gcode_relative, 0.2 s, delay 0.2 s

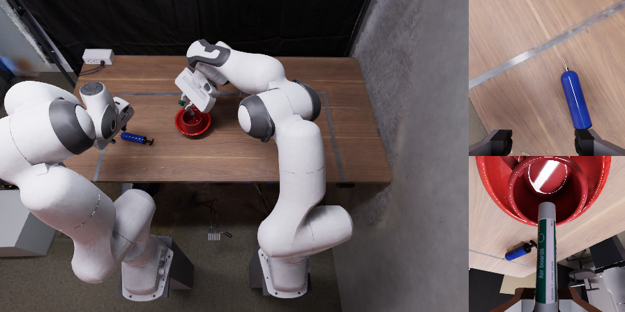R 554 128 183, -48 62 -62, -79 -61 0, 17. L 439 391 140, 3 5 -100, 87 -49 0, 53. Camera -179 -43 1112, 47 -2 -88, -2 -100 2

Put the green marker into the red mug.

T1 G91 G1 X2.0 Y-4.3 Z-29.9 A0.0 B0.0 C0.0 S2.3
T2 G91 G1 X0.0 Y0.0 Z0.0 A0.0 B0.0 C0.0 S53.9
